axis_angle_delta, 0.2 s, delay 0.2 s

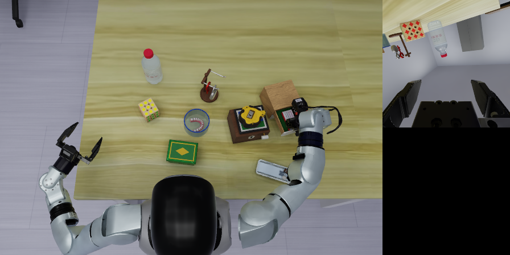R 342 -326 60, 33 9 -94, -28 96 -1, 33. L 254 313 125, 89 -46 0, 45 86 26, 79. Camera -32 7 975, 35 0 -94, 4 -100 2

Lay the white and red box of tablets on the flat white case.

right position: 0.0 0.0 2.5; rotation: 0.35 -0.26 0.90 0.3; gripper: 2.3
left position: 0.0 0.0 0.0; gripper: 8.0
